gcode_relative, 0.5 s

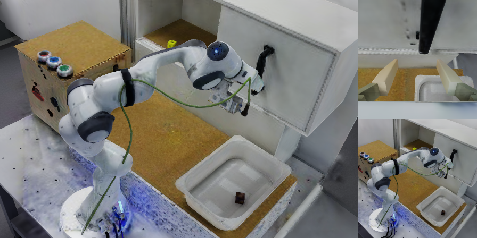R 496 -273 384, 69 1 -72, 2 -100 1, 70. Camera -625 -895 1266, 58 49 -65, 68 -73 6

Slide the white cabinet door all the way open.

G91 G1 X39.8 Y0.8 Z-7.8 A-0.1 B0.0 C0.4 S67.5
